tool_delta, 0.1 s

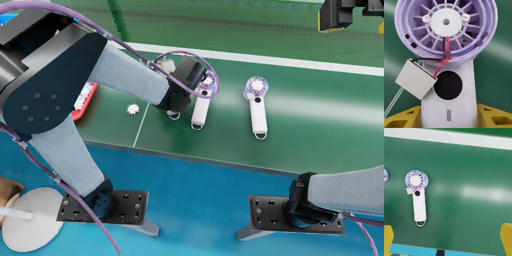R 287 240 348, 2 89 46, 100 0 -4, 93. L -89 522 435, -24 68 69, 95 2 31, 39. Camera 549, -2 86 51, 100 2 0

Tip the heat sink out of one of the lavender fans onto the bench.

R500500500 L492500505500499500496
